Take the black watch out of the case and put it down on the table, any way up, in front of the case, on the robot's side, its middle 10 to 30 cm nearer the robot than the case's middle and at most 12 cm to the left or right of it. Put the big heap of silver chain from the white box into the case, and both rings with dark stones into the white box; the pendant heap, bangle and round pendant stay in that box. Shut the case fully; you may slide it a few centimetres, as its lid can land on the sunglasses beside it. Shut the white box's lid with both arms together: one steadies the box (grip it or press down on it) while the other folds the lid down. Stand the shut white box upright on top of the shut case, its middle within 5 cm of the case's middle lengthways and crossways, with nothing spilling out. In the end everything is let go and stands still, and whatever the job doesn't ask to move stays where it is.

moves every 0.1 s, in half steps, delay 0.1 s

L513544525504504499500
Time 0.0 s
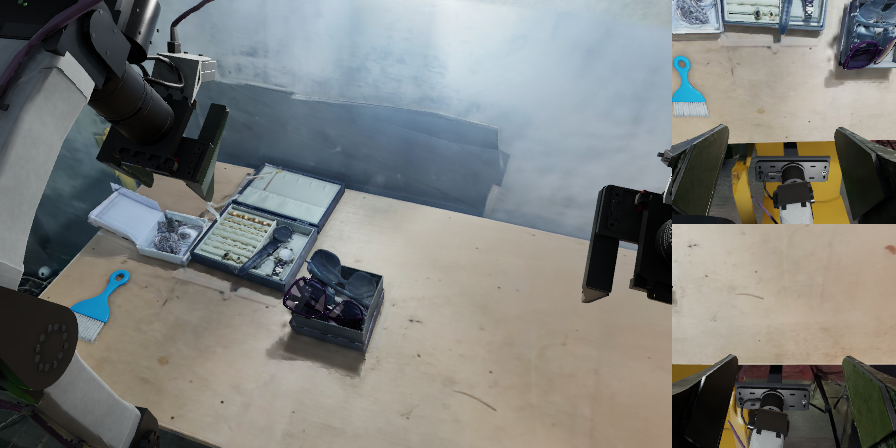C546 R576602320515588546595501468087 L449603368518589541594497465087

L527588548508510497500
L539620569514512497500
L547612588523516494500
L551598601535518492500
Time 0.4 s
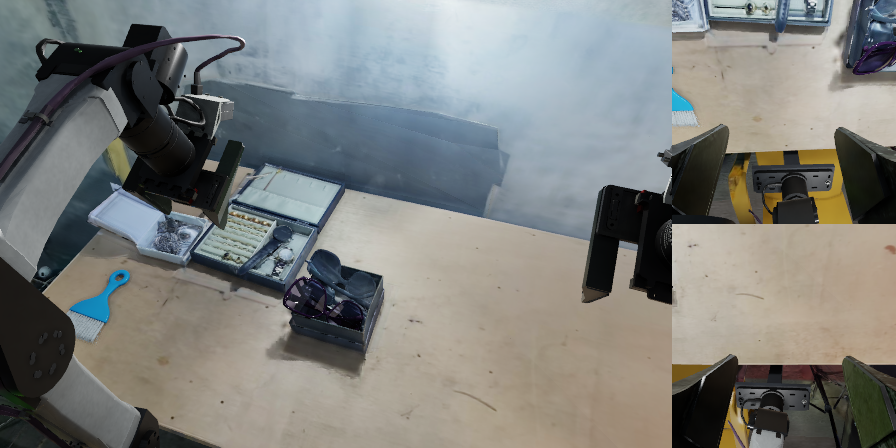C546 R576602320515588546595501468087 L451622372518592535593496463087

L552594607539520491500
L546586590533518491500
L540578575526514491500
L531564555521510493500
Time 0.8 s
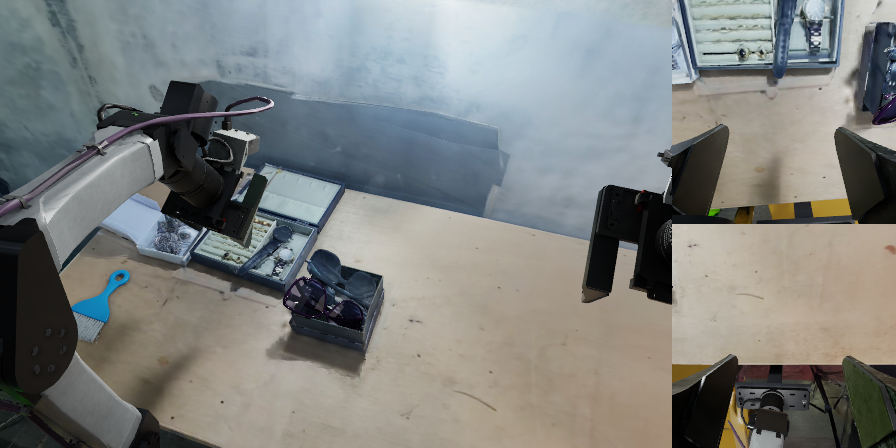C546 R576602320515588546595501468087 L456641381521588542591499458087

L524556540516510492500
L520538529514508493500
L518526521511508494500
L517510518509508495500
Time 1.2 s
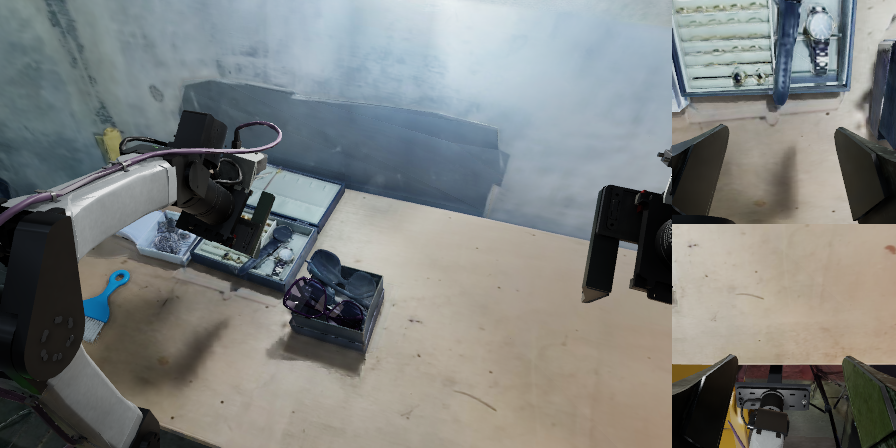C546 R576602320515588546595501468087 L457651385523586546590500456087

L516502516507508496500
L514500510505506496500
L512502504502506495500
L513504502501506496500
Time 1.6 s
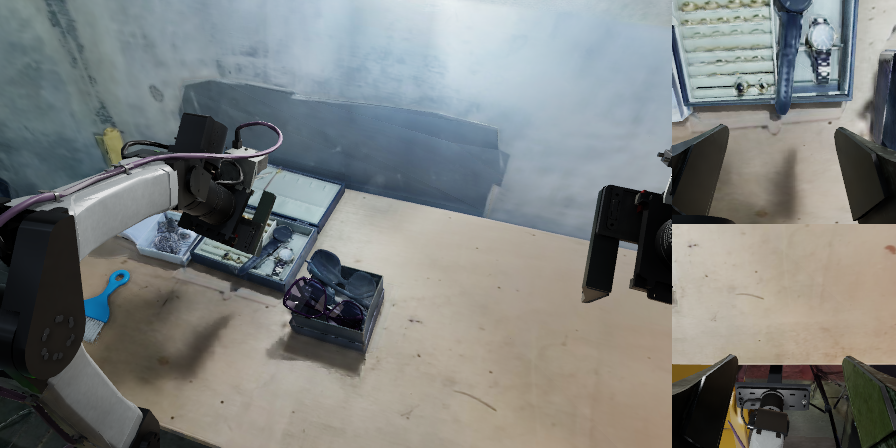C546 R576602320515588546595501468087 L458652387523584549590501456087

L513504500501506496500
L513502500501506496500
L513502500501506497500
L513502500501506497500
L511502501501506496500
L511502501501506496500
L511502501501506496500
L511502501501506497500
L511502501499506498500
L509502501
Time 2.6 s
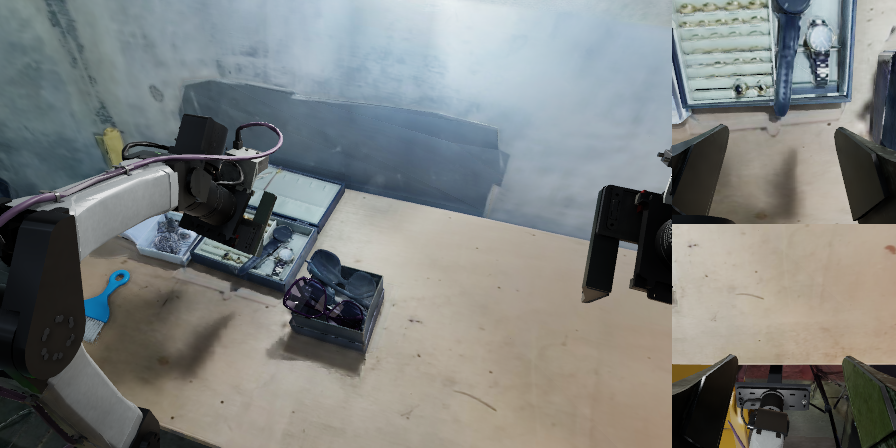C546 R576602320515588546595501468087 L458652387524584549590500456087

L509500501
L509500501
L509500501
L509500501
L509500501
L512518511489504504467
L515538518478504510467
L514546523474504511460
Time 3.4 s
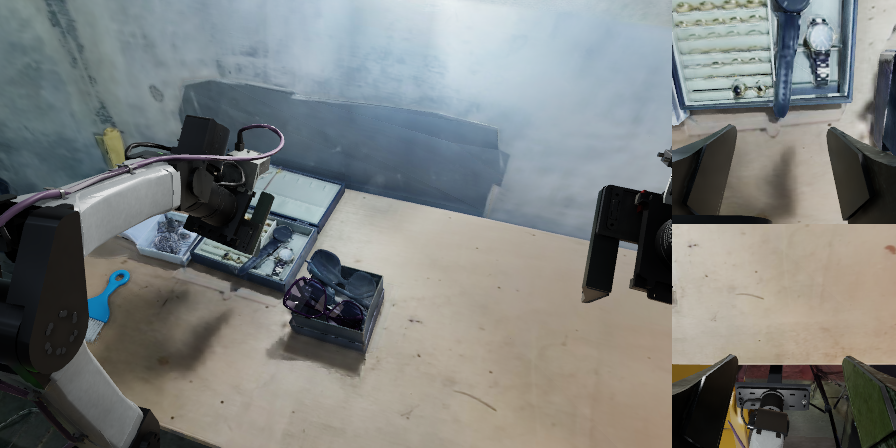C546 R576602320515588546595501468087 L459654388524586546589500455064

L505542515475502513480
L497530503485500512488
L495522498491500510500
L494520494496500506500
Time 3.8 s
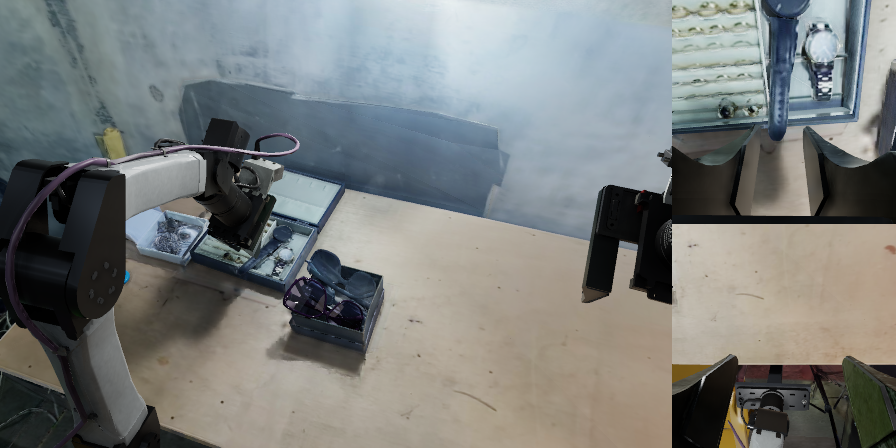C546 R576602320515588546595501468087 L461662391522591536589497454035

L494526496496500506500
L492534496498500505500
L492538496498500507500
L493534498498500507500
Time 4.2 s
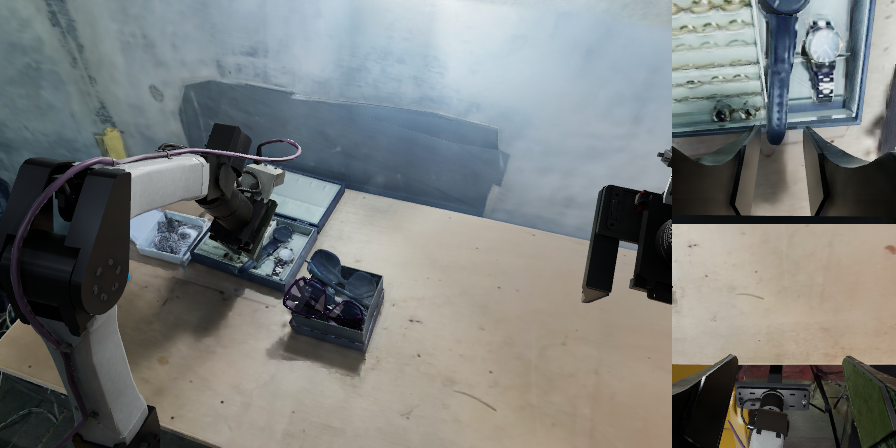C546 R576602320515588546595501468087 L461665391521591535589497454035

L494528502
L495524504
L494526500
L493520498
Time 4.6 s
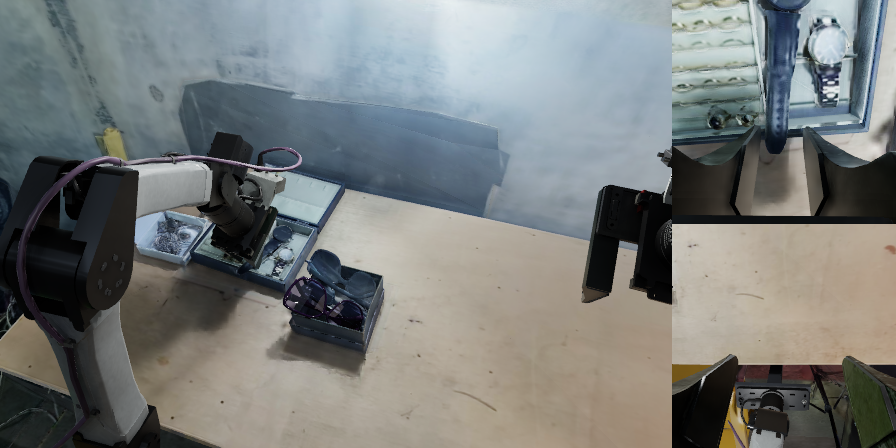C546 R576602320515588546595501468087 L461669391521591534589497454035

L493516498
L494510500
L494508500
L493510498
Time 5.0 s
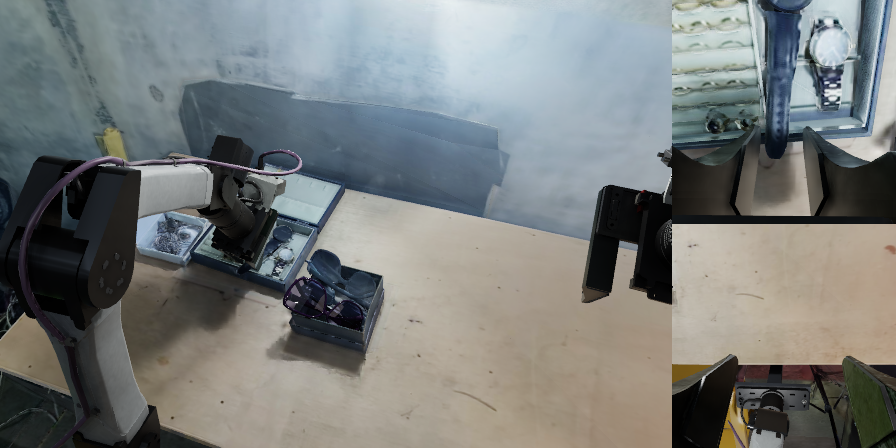C546 R576602320515588546595501468087 L461670391521591535589497454035

L493510498
L492510496
L492510496
L492508496
L492508496
L494508496
L494508496
L492510496
L492508496
L492508496
L492510496
L492508496
L492508496
L492508496
L492508496
L492508496
L494508496
L496508495
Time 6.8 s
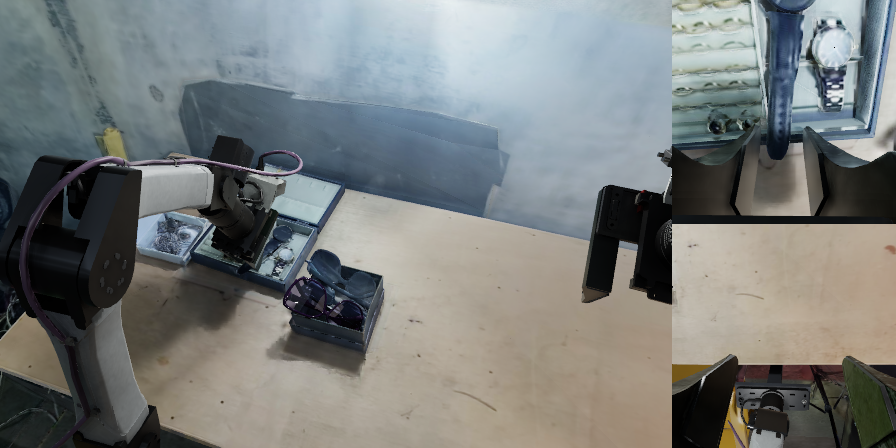C546 R576602320515588546595501468087 L461670391520591535589498454035

L497506497
L497506497
L499506496
L496506495
L497506497
L497506497
L497506497
L496506495
L497506497
L499506496
L497506497
L497506497
L497506497
L497506497
L497506497
L497506497
L499506496498500501466
L497506497498500501466
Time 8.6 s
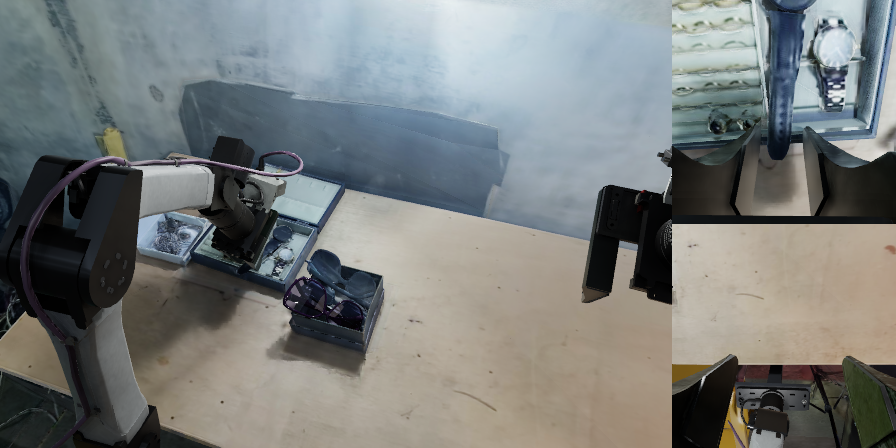C546 R576602320515588546595501468087 L461670391520592535589499453027

L494504496499498503482
L494504496498498501482
L494506496498498501482
L494506496
L494506496
L494504496
L494506496
L495504498
L495504498
L495504498
L495504498
L495504498
L494504496
L497504497
L497504497
L499504496
L499490496
L499476496
L497462497
L497448497
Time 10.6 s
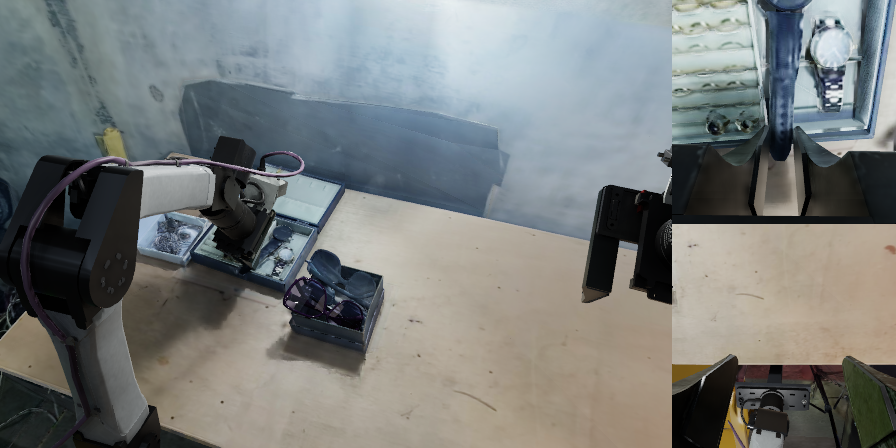C546 R576602320515588546595501468087 L461670391520592535588499453019

L497418499
L501392502
L500370500508500497490
L497356491509500497490
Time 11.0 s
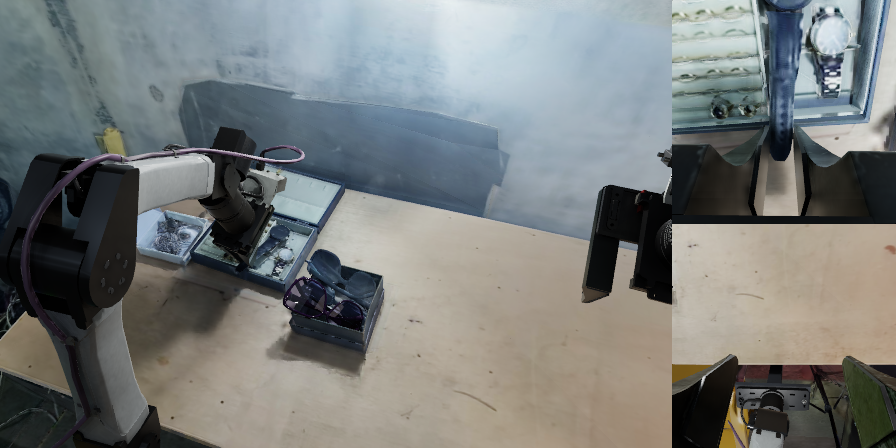C546 R576602320515588546595501468087 L460665390518594531589499454019

L477388445511498494490
L460422408513496494490
L443462378510496492490
L440482375510494492490
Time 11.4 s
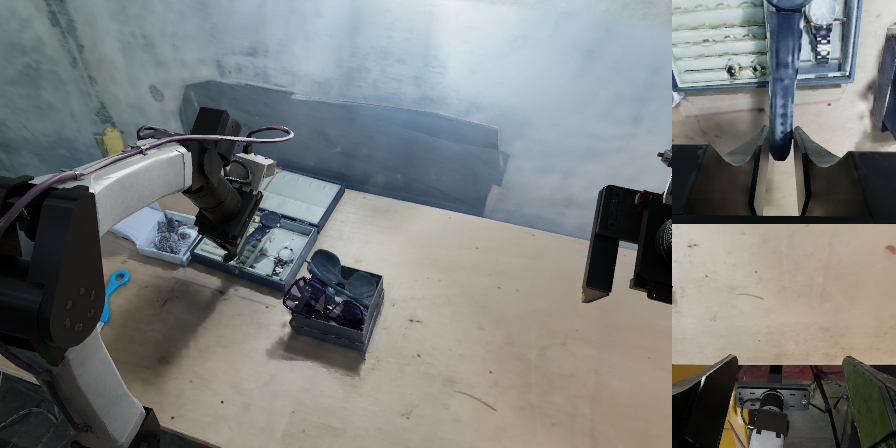C546 R576602320515588546595501468087 L456654381517592535589500455019

L444490386512496492490
L452490392516498490490
L457498400518498490490
L462508403517500488490
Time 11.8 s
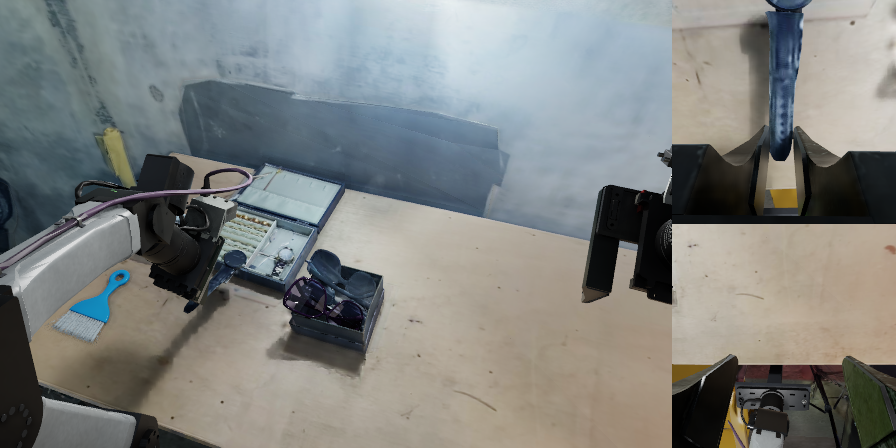C546 R576602320515588546595501468087 L444657360514592537592502460019

L481526432513504487490
L497538461509508489490
L513544489507510489490
L517542513513508489490
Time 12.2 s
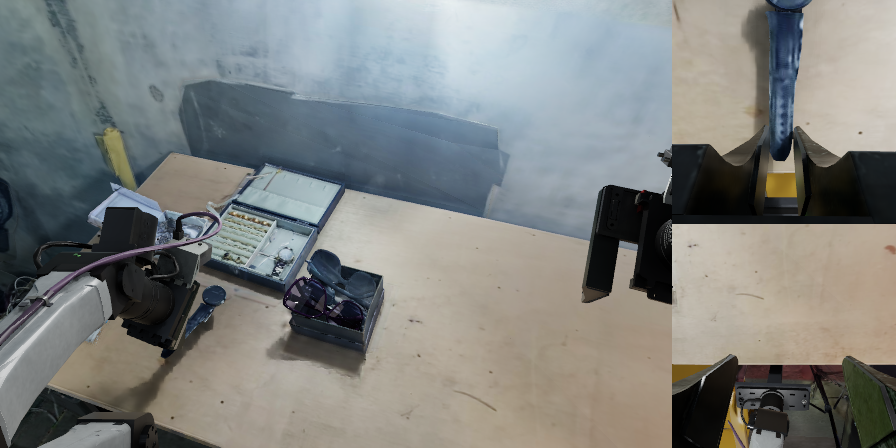C546 R576602320515588546595501468087 L438665346514592537593501462019

L516524528518506490490
L516508535520504491490
L515498537520504491490
L515498533518504490490
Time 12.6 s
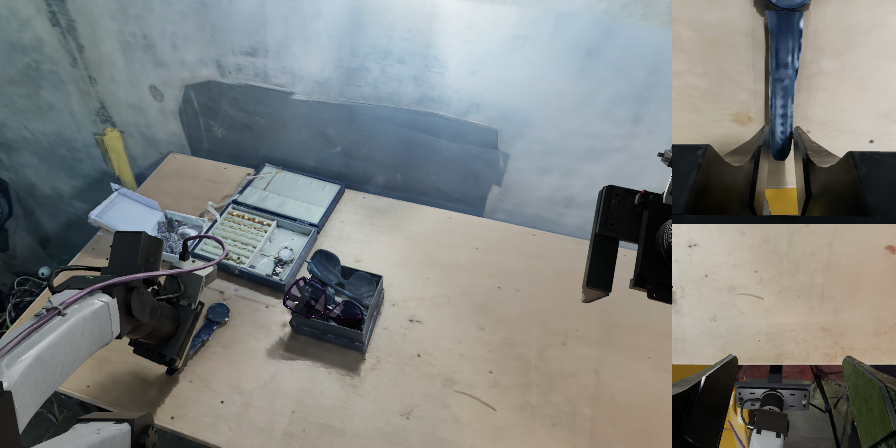C546 R576602320515588546595501468087 L438673344515592537592500461019

L514494527516504490490
L515490526516504490490
L515486526516504490490
L515484526514504491490
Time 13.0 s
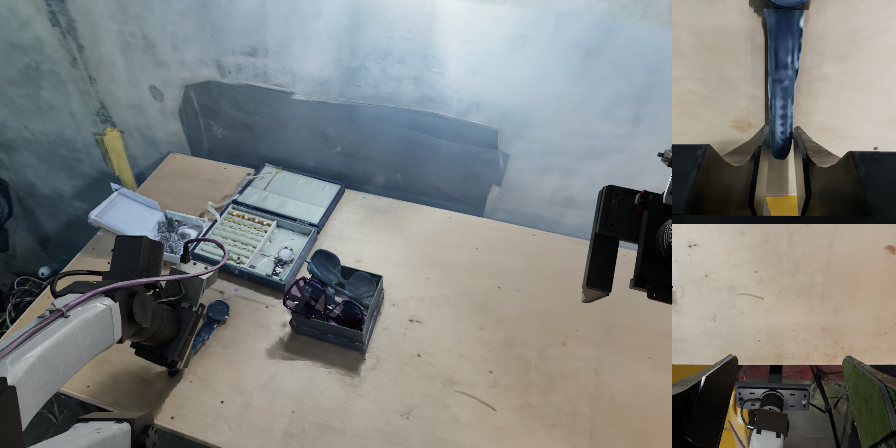C546 R576602320515588546595501468087 L438674345515591538592501461019

L515484526514504491490
L514484527514504491490
L514484527514504491490
L515482526514504491490
L516482528516502490490
L514482527516502490490
L514482527516502490490
L515482526516502490490
L515482526516502490490
L514482527514502491490
L514482527516502490490
L514482529516502490490
L515482526516502490490
L515482526514502491520
L515482526514502491520
L514482527514502491517
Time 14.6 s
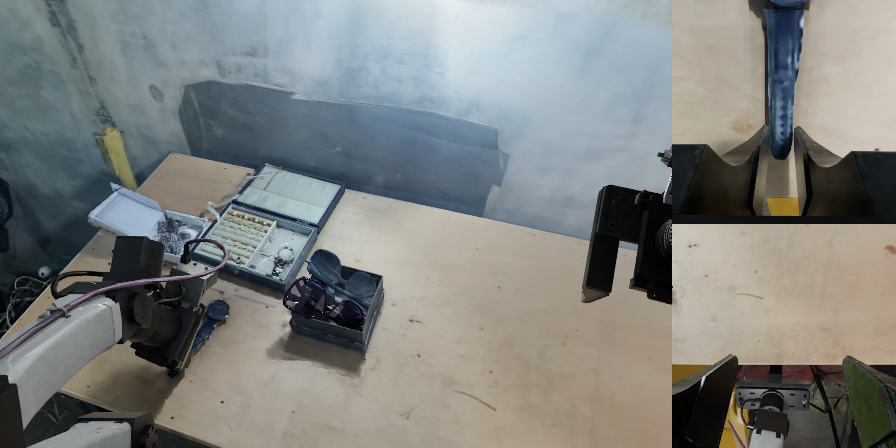C546 R576602320515588546595501468087 L438675345515591538592501461029

L513482521511502490500
L515482518511502490500
L514482516509502490500
L514484516509502490500
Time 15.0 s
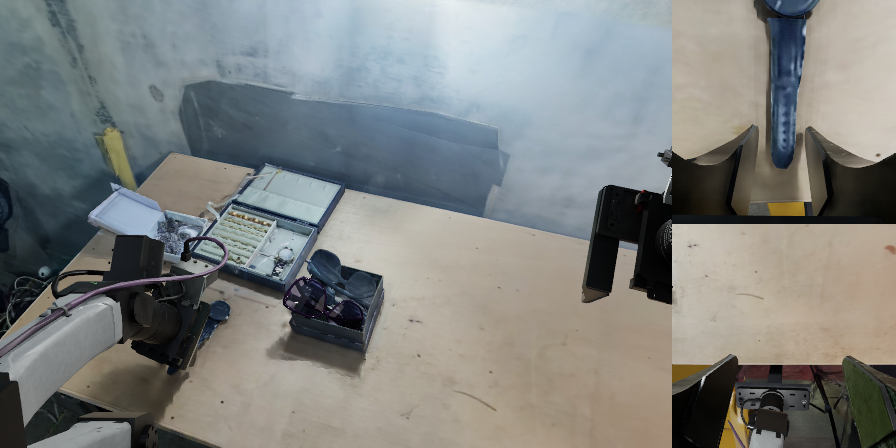C546 R576602320515588546595501468087 L438675346515591540592501461038

L515452514509502490500
L515420514509502490500
L515388518509502490500
L513370521511502490500
L498394549503504490505
L481424574497506492505
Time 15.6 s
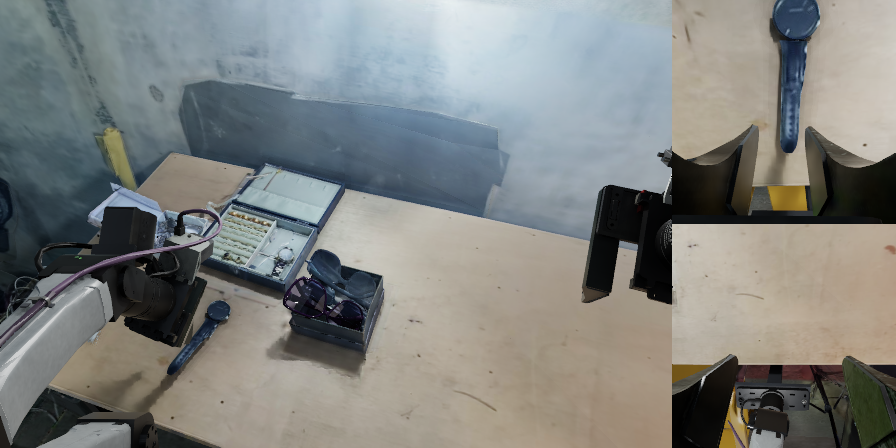C546 R576602320515588546595501468087 L438661351515589544592503461039

L466452611496508493509
L463470631496512493506
L461468646502514495509
L462460659511516494506
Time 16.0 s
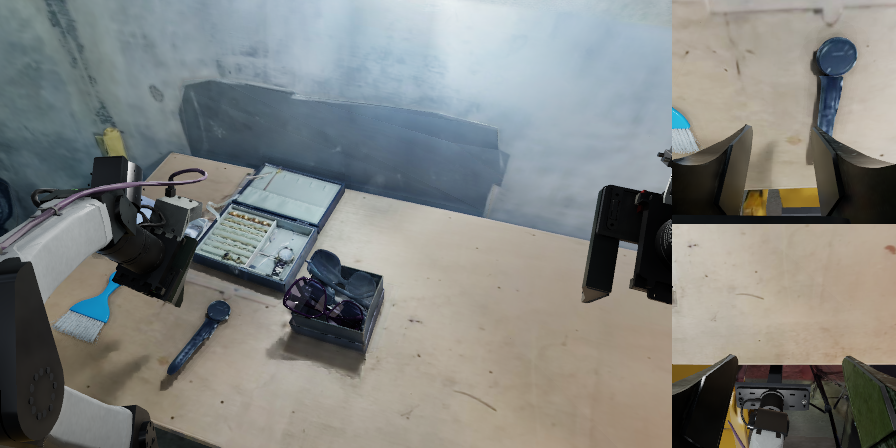C546 R576602320515588546595501468087 L431659367515593535592500461049

L460460660511516494509
L458464654506514494506
L462476642504512494509
L466488628500512494506
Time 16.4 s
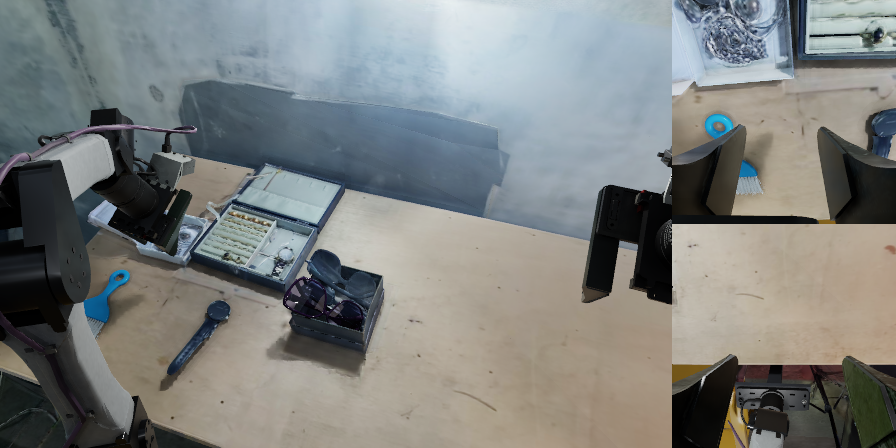C546 R576602320515588546595501468087 L421658394515592535590502457060

L484512575499510492500
L495528535499508490500
L508524504501506489500
L510514503503504490500
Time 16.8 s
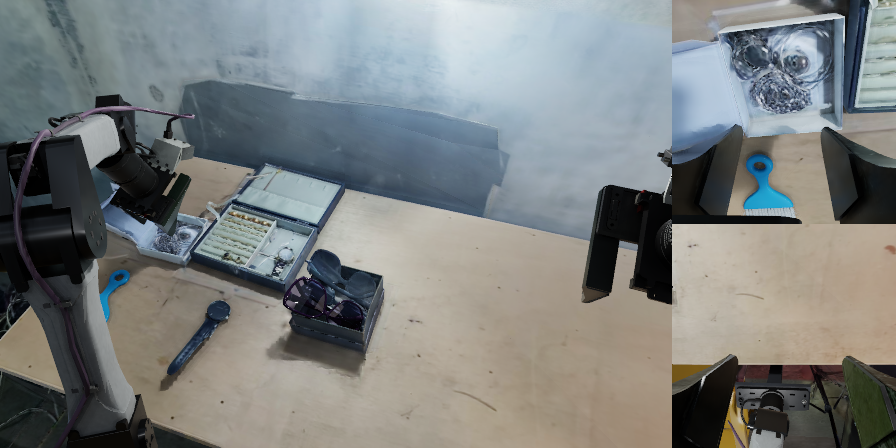C546 R576602320515588546595501468087 L417663407515593532589501454064

L511502507506504492500
L508494512508502491500
L509488514508502491500
L510488511508502491500
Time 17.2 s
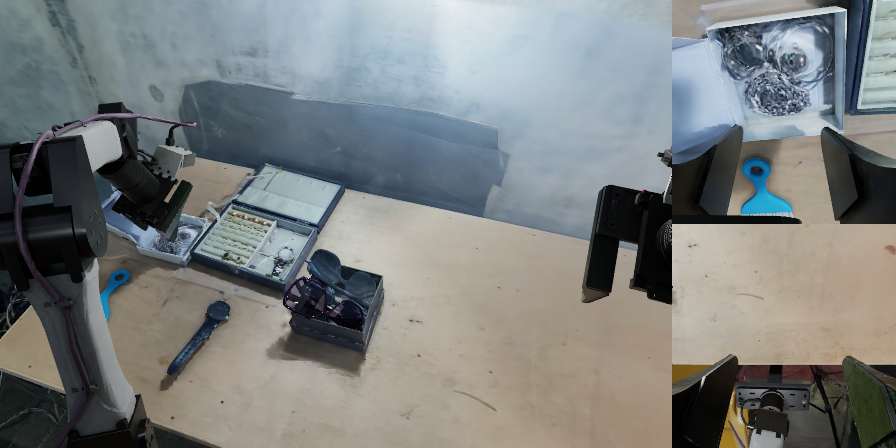C546 R576602320515588546595501468087 L417666406515594532589501454064

L510488509508502491500
L510488509505502490500
L510486509505502490500
L510484509507502489500
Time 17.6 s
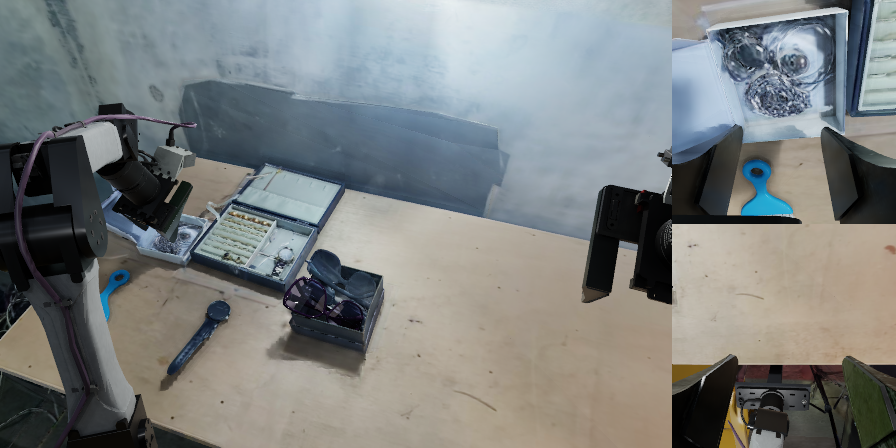C546 R576602320515588546595501468087 L417666406515594532589501454064

L510484509508502491500
L510484509508502491500
L510484509506502492500
L510482509506502492500
L510482509508502491500
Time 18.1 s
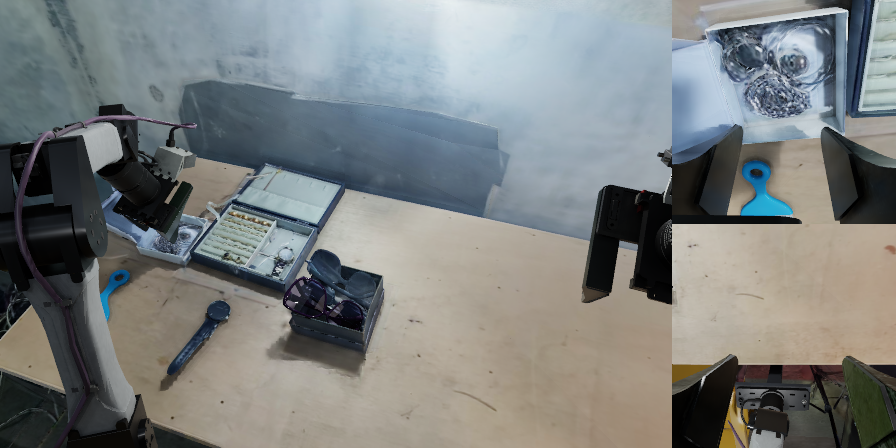C546 R576602320515588546595501468087 L417667406516594532589501454064

L510482509508502491500
L510482509506502492500
L510482509506502492500
L510482509506502492500
L505508513506502492500
L500534519506502492500
L500532517506502492500
L501522510504502492500
L504500511506502494500
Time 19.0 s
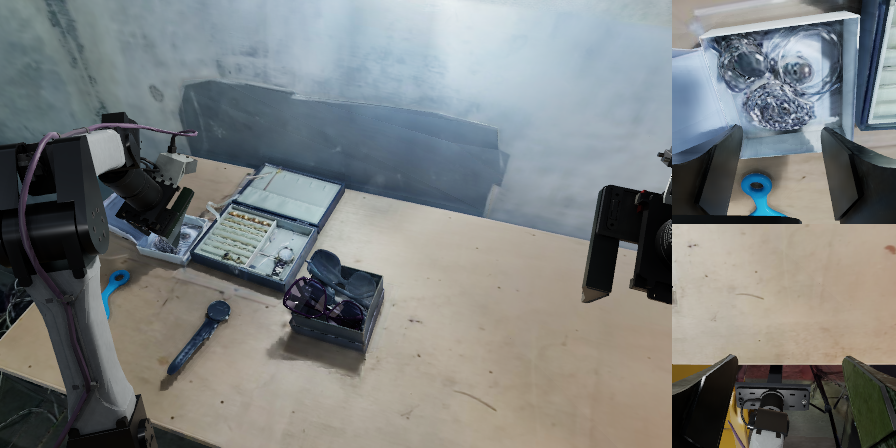C546 R576602320515588546595501468087 L417672407517594531589500454064

L505488513508502493500
L506490511508502493500
L505490509506502494500
L504490507506500494500
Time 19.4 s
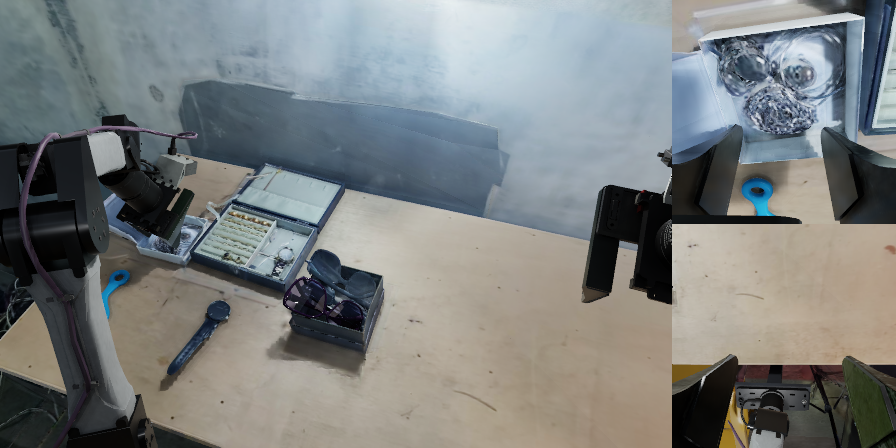C546 R576602320515588546595501468087 L416672407517593532589500454064

L504488507506500494500
L504488507504500494500
L504488507504500494500
L504488507504500494500
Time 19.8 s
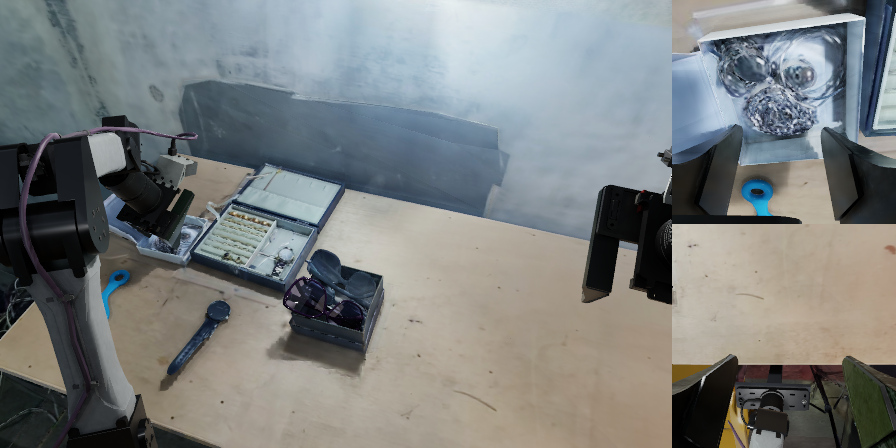C546 R576602320515588546595501468087 L416672407517593532589500454064

L504488507504500494500
L504486507504500494500
L504486507504500494500
L504488507504500494500
L504488507504500494500
L503488508504500494500
L503488508504500494500
L502488506504500494500
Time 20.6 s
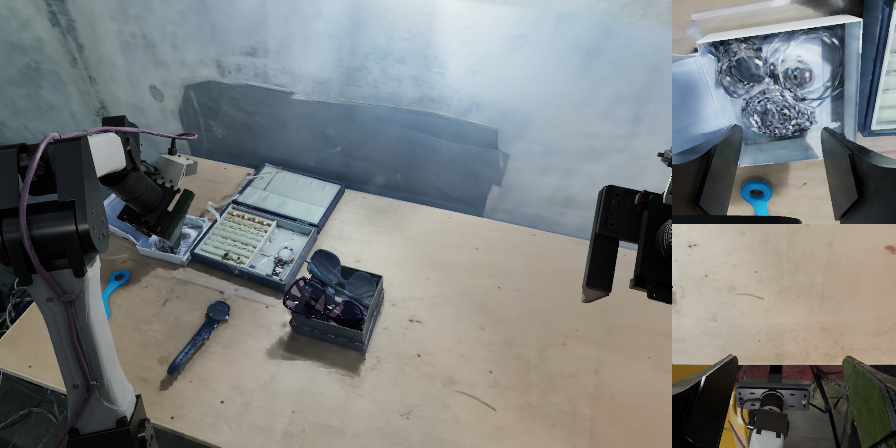C546 R576602320515588546595501468087 L417672407518593532588499453064

L503488508505500496500
L503488508
L504488507
L503508508
L503526508
L504534505
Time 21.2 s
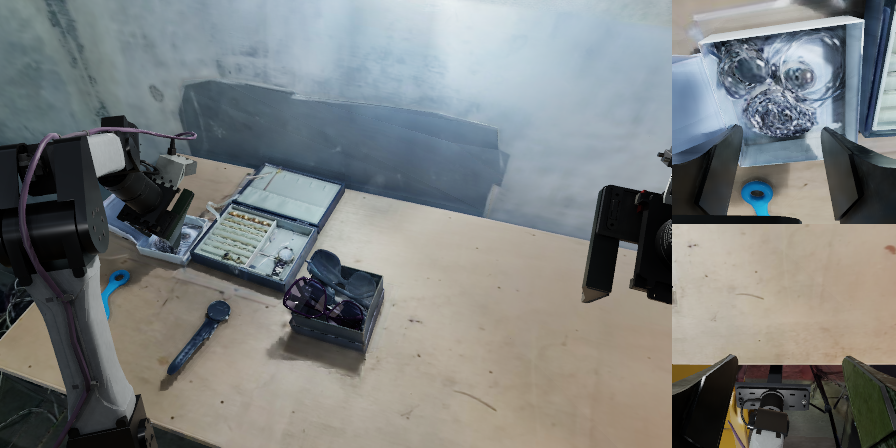C546 R576602320515588546595501468087 L417673408518593533589500453064

L504536505
L501522508
L499512509
L499508509
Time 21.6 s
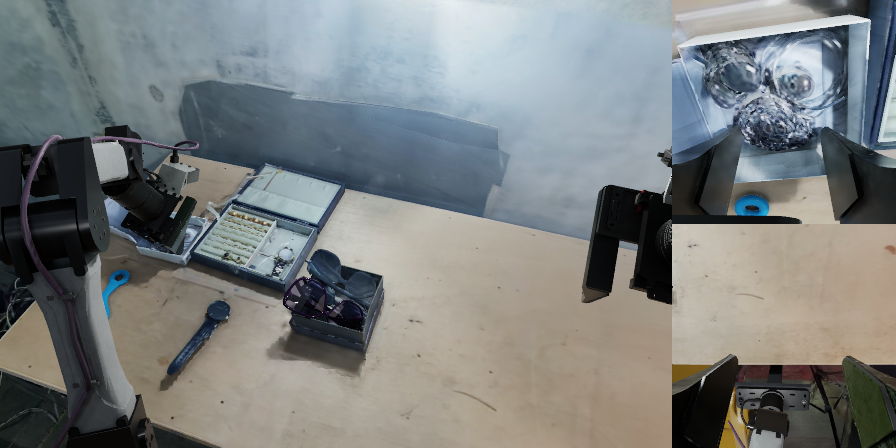C546 R576602320515588546595501468087 L417677407519592533588498453064

L498506507
L498506507
L498506507
L498506507
L498506507
L498506505
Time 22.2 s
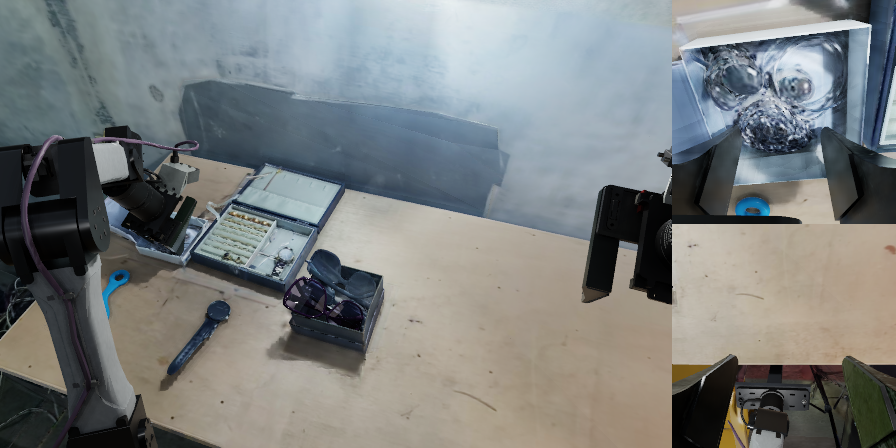C546 R576602320515588546595501468087 L417677408519592534588499453064

L498504505
L499504504
L499504504
L498504505
L499504504
L499504504
L499504504
L499504504
L499504504
L499504504502500499495
L499504504502500499495
L499504504502500499492
L501504502500500500492
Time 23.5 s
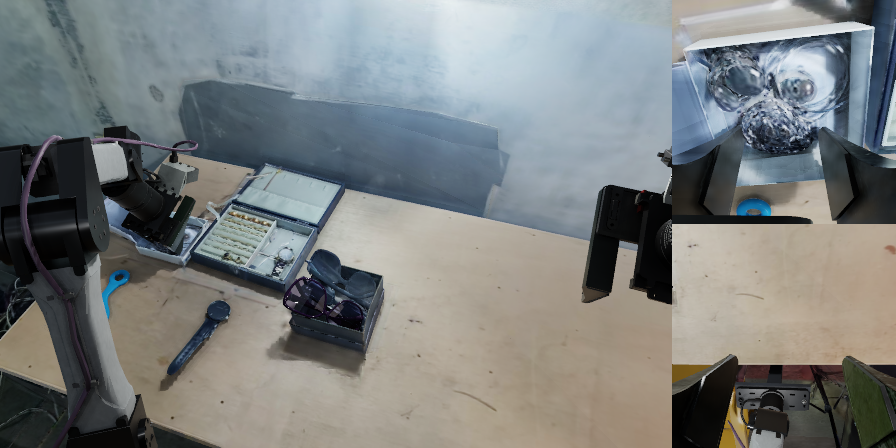C546 R576602320515588546595501468087 L417677408519592534588499453060

L500504500500500500492
L500504500498500501492
L500504500498500501495
L499504498498500501495
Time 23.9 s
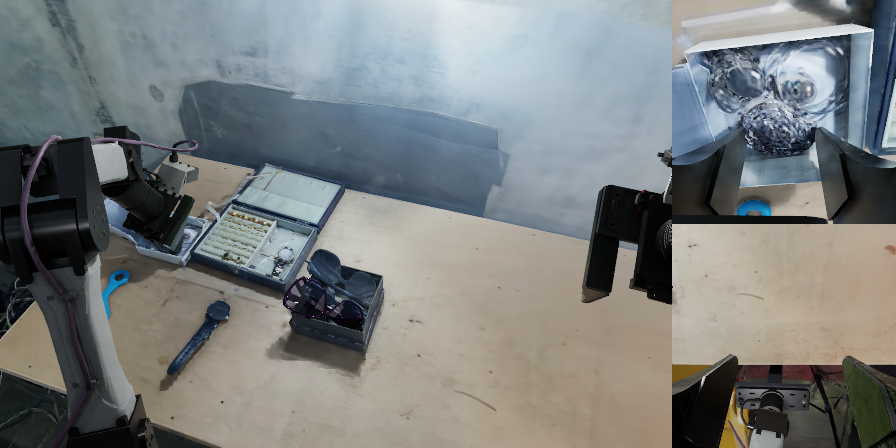C546 R576602320515588546595501468087 L417677408520592535588499453055

L500504500498500501506
L500504500
L500504500
L500504500
L500504500
L499504498
L500504500
L500504500
L500504500
L500504500
L500504500
L500504500
L500504500
L500490500
L500476500
L500462500
L500450500
L499426498
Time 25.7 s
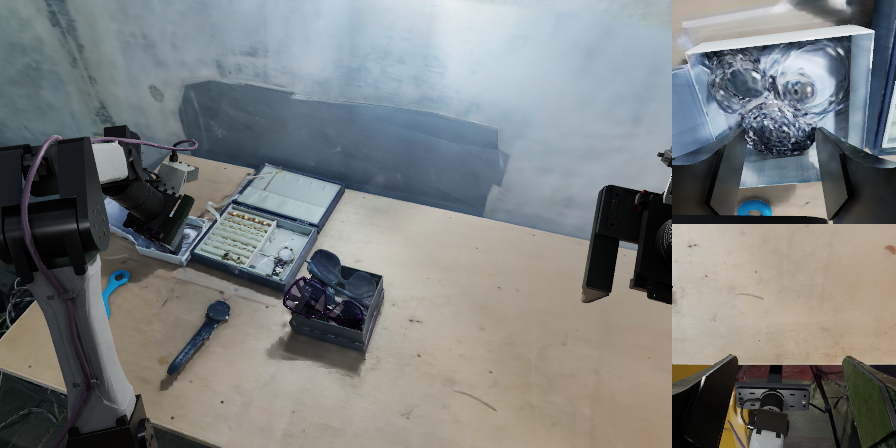C546 R576602320515588546595501468087 L417677409520592535588499453055

L500408494
L516392492
L532380489
L569396487500496500500
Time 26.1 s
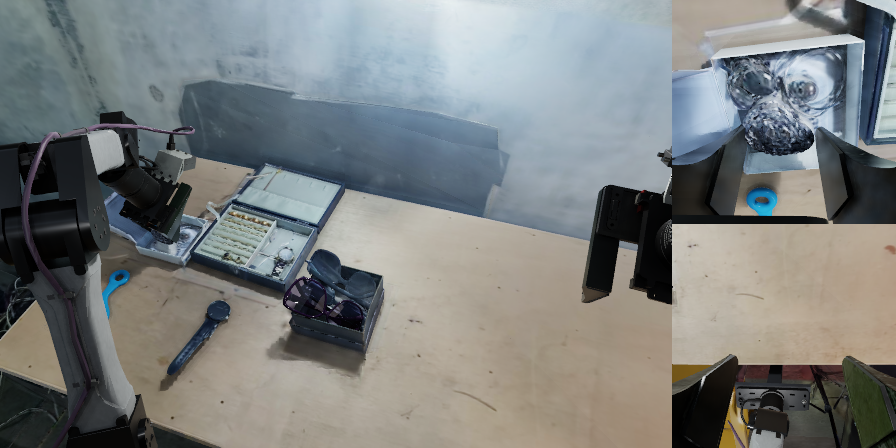C546 R576602320515588546595501468087 L417671411520592534588499453055

L600414485
L622430486501492502500
L623442483501490502500
L613452484501486502500
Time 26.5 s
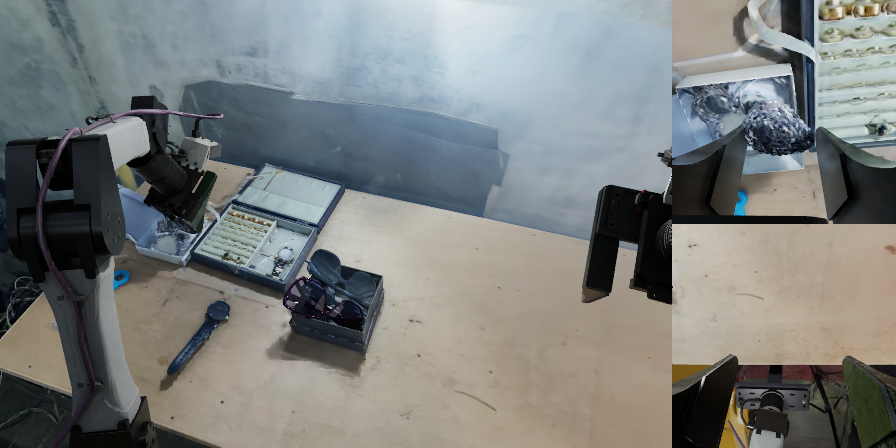C546 R576602320515588546595501468087 L432666412521592533588498452055

L604452490505482502500
L603448498507482502500
L604450502509482501500
L606452506509482501500
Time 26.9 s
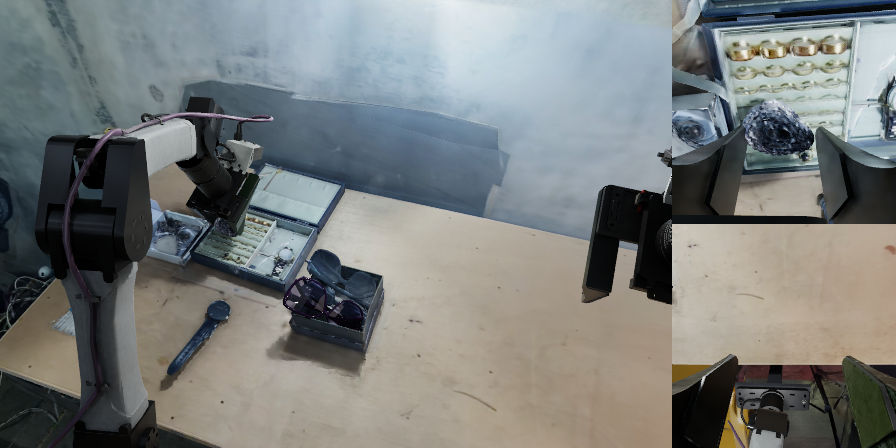C546 R576602320515588546595501468087 L451666410519593530589497454055

L608452512511482501500
L606462519511482501500
L604478515507482502500
L572504511505484502500
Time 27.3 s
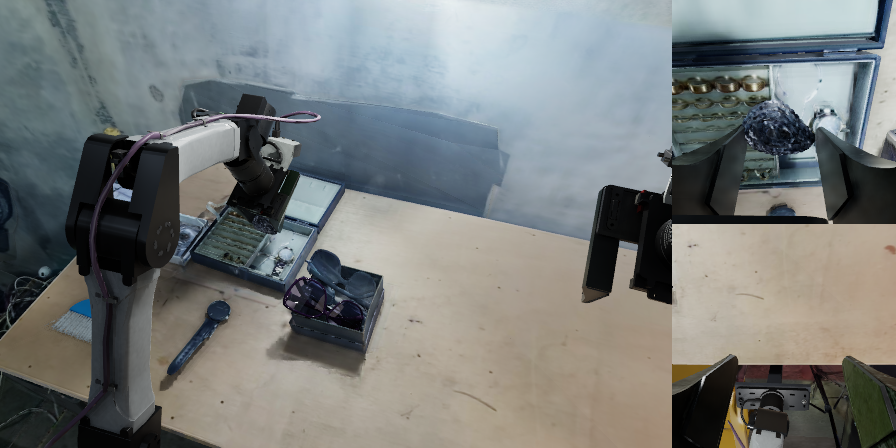C546 R576602320515588546595501468087 L470665410518593533590497457055

L541520509505486502500
L513528508507488502500
L499536509507490502500
L498530505507492502500
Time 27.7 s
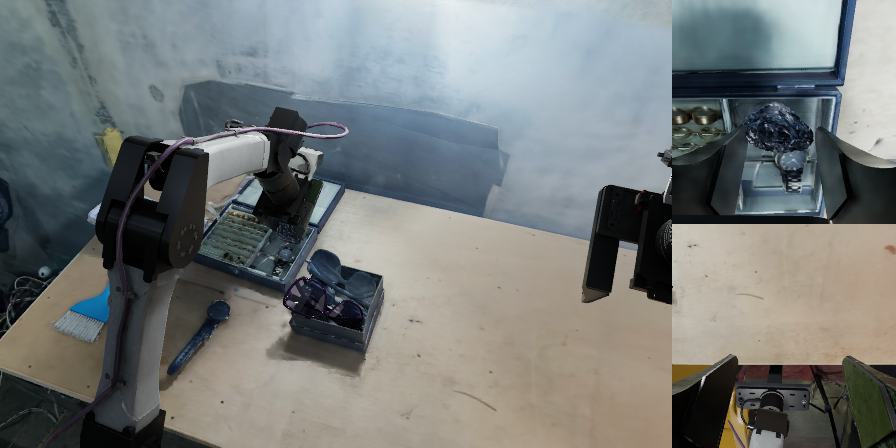C546 R576602320515588546595501468087 L478672411517593533592497460053

L498520505505494502506
L497504503505496502500
L497504503505496502500
L497504503505496502500
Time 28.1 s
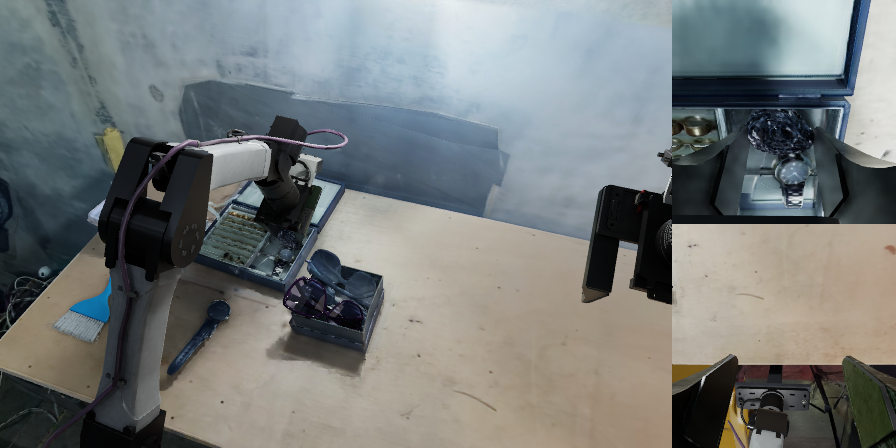C546 R576602320515588546595501468087 L478675411517593534592497461051

L497504503505496502500
L497504503505496502500
L497504503505496502500
L497504503503496503500
L497504503503496503500
L497504503503496503500
L497504503503496503500
L497504503503496503500
L497504503503496503500
L497504503503496503500
L497504503503496503500
L497504503503496503500
L497504503503496503500
L497504503503496503500
L497504503503496503514
L497504503503496503508
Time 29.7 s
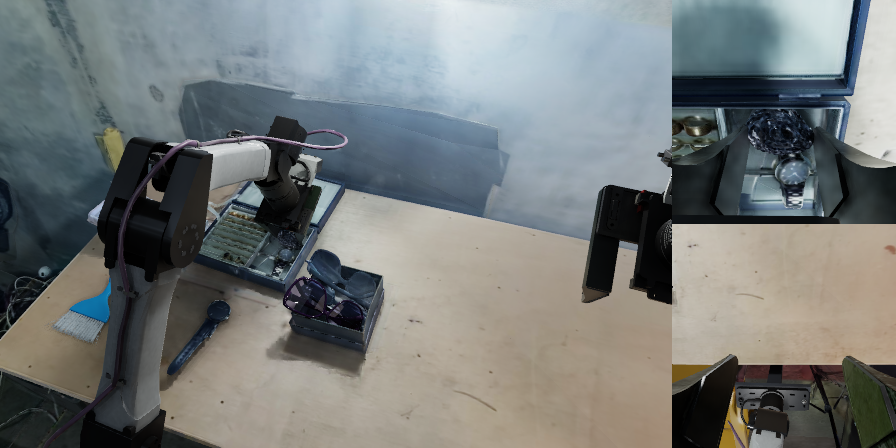C546 R576602320515588546595501468087 L478675411517592534592497461053

L496502499503496503500
L496498495
L498498494
L498498494
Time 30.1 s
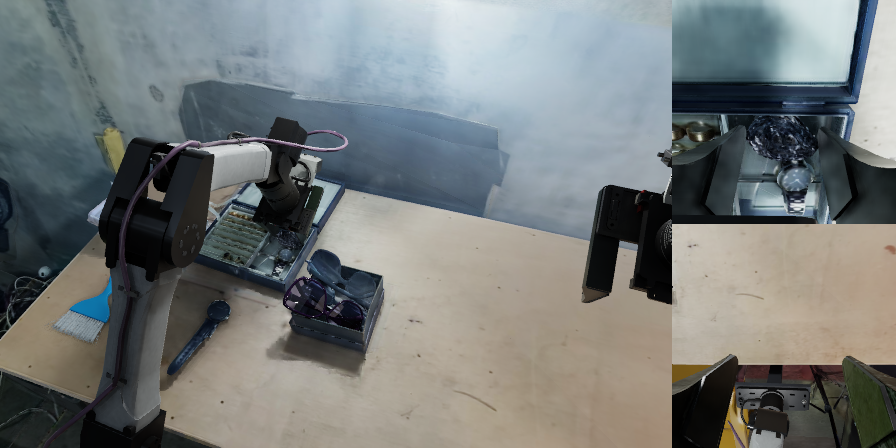C546 R576602320515588546595501468087 L478676412516592536592498462059

L498498494
L498484494
L498468494
L498444494
L498418494
L482388485499498503495
L467368478497498503495
L419378448491498505480
L375386426489498506483
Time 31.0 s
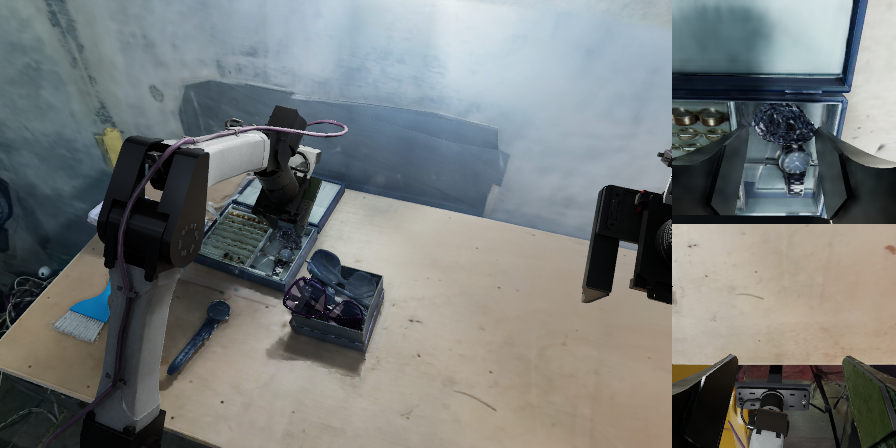C546 R576602320515588546595501468087 L476670412515593534593498463051

L351410410487502506474
L349438399482506508483
L406482416485510505490
L456510439490512501500
